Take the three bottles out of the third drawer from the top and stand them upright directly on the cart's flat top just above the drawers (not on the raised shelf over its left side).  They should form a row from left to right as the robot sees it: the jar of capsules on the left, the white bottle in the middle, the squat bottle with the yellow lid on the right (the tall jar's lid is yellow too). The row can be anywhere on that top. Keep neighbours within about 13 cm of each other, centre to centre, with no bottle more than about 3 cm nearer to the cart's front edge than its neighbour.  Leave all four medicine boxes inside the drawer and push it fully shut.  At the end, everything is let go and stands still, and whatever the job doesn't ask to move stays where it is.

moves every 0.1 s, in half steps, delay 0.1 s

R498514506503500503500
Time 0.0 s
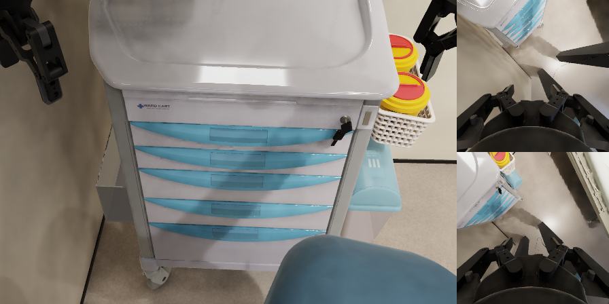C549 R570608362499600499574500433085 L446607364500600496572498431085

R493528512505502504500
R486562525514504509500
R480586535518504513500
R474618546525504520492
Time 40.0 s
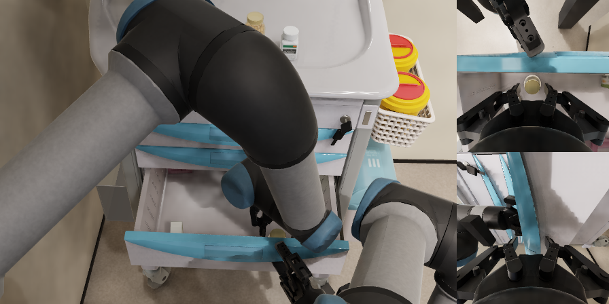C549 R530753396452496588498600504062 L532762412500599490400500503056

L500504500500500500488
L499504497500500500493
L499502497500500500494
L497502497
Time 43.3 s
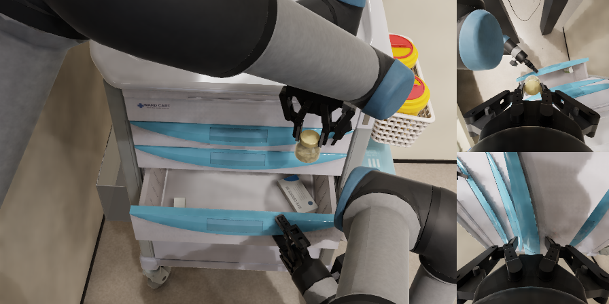C549 R530754416452496588498600504062 L541679415496599490406500534034

R501500599 L529382582500528500490
R500500590 L527418615500528500490
R499498581 L524446629500526500490
R499498564 L523480643500522500490
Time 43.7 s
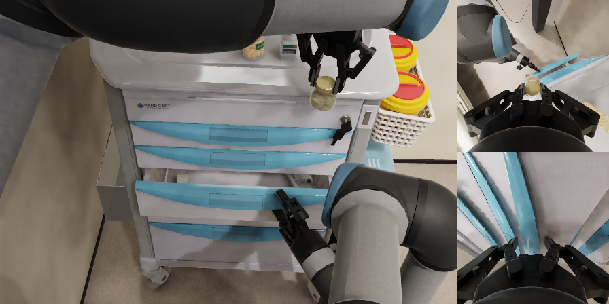C549 R531754432452496588498600504062 L547660430495599490413500549034

R499500555 L520494644500522500490
R499500538 L518502646501520503490
R498500529 L517506643499520502490
R497502518 L513522618499516502490
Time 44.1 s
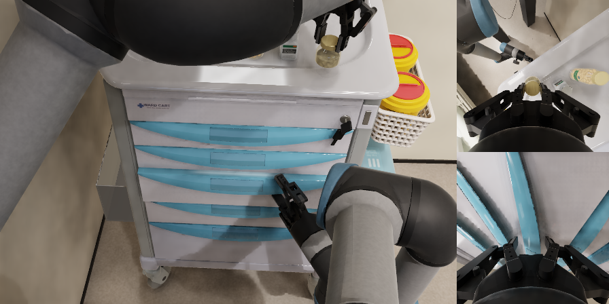C549 R531753442452495588498600504062 L551657455494599492421500561034

R497504518 L510538593500514500490
R499504515 L501552548500508500490
R498504512 L499554521
R498504506 L497546501
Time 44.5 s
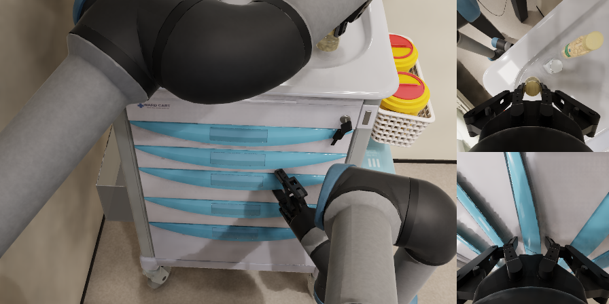C549 R531753445452495588498600504062 L553663470493599492425500567034

R497506503 L499532502
R498506499 L497518501
R498506499 L497512501
R499506497 L497508501
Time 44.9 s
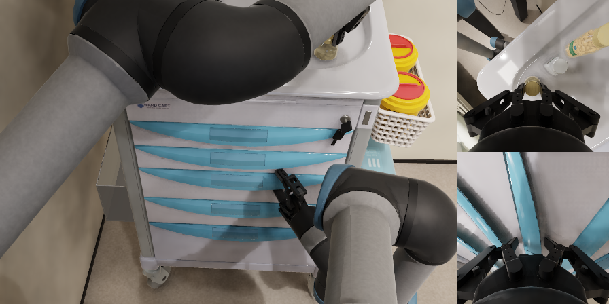C549 R531753446452495588498600505062 L553667470493599492426500567034

R499506497 L497506501
R499506497 L497506501
R499506497 L497504501
R499506497
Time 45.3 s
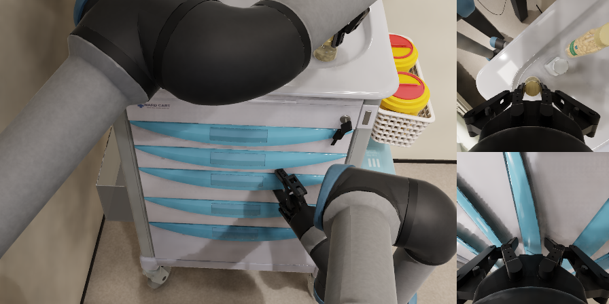C549 R531753446452495588498600505062 L553668470493599492426500567034

R499506497 L497504501
R499506497
R499506497
R499506497 L497502501500500500522
R499506497 L498502499500500500522
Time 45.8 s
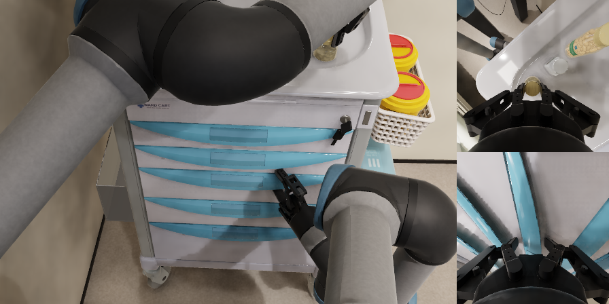C549 R531753446452495588498600505062 L553668470493599492426500567034

R499506485 L500502500500500500522
R501506475 L500502500500500500516
R505506448 L500486500500500500505
R507504430 L500474500
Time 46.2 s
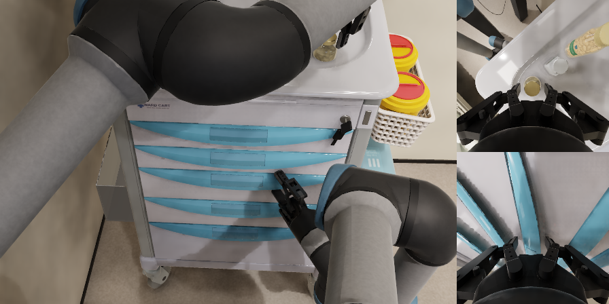C549 R531753443452495588498600504062 L553668470493599492426500567056

R508502422 L499444487
R507500430 L499422474
R505500448 L498426433
R503502463 L500442408
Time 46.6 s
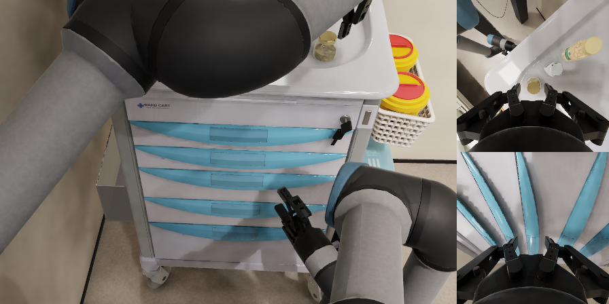C549 R533753431452495588498600504062 L552659467493599492426500567056

R501502481 L499462399
R500502489 L503462418
R498504495 L502474443
R499504497 L503480458
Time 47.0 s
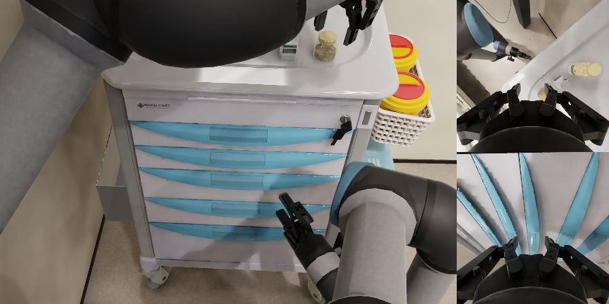C549 R533753428452495588498600505062 L551653452493599492426500567056

R499504497 L503488480
R499504497 L504492489
R500504496 L503494497
R500504496 L503494497
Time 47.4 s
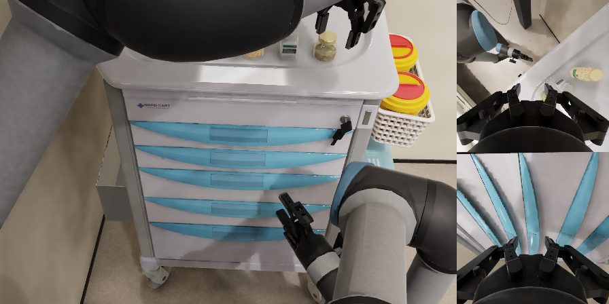C549 R533753428452495588498600504062 L552651448493599492426500567056

R498504495 L503496499
R497504497
R497504497
R497504497
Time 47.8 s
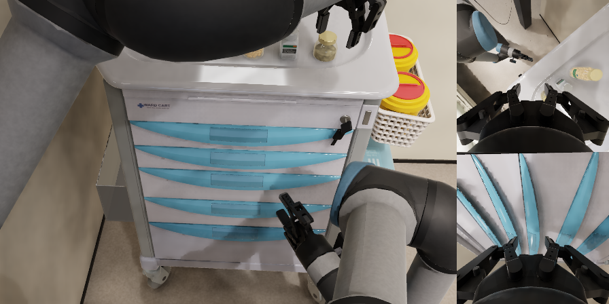C549 R533753428452495588498600505062 L552651448493599492426500567056

R497504497
R497504497
R497504497
R499502497
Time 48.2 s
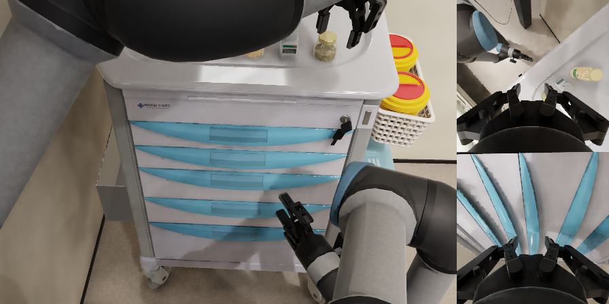C549 R533753428452495588498600504062 L552651448493599492426500567056

R499502497
hold
hold
hold
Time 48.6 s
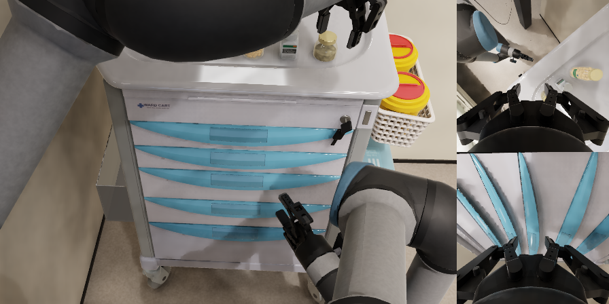C549 R533753428452495588498600504062 L552651448493599492426500567056

done
